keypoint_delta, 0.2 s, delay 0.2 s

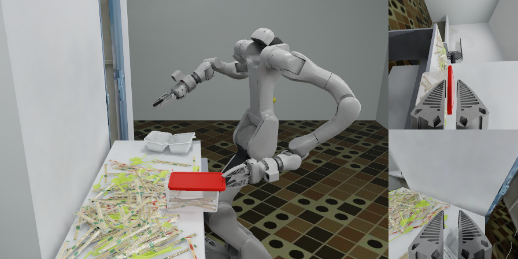R -193 598 2006, -78 47 -41, -47 0 88, 44. L 128 741 1433, -88 5 -48, -7 -100 2, 35. Camera 860, 0 34 94, 100 0 0

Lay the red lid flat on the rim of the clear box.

R500500500502500496498501504 L529494515499497500501506500
